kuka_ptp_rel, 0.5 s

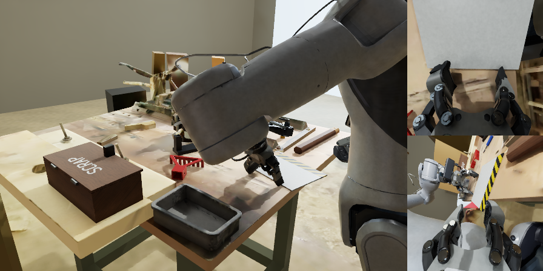R joints -158 -80 93 -128 -30 -45 20, 120 -83 60, 68 72 -14, 22 -38 -90, 41. L joints 42 -28 -18 -126 44 -38 -49, 228 123 10, -8 -43 -90, -98 20 -1, 81. Camera -155 789 427, 64 -67 -37, -73 -69 0

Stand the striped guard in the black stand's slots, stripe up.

R: GRIP(40.2)
L: PTP_REL {A1 -1.26, A2 -2.15, A3 2.05, A4 -0.58, A5 -0.47, A6 2.55, A7 -1.77}
L: GRIP(80.0)
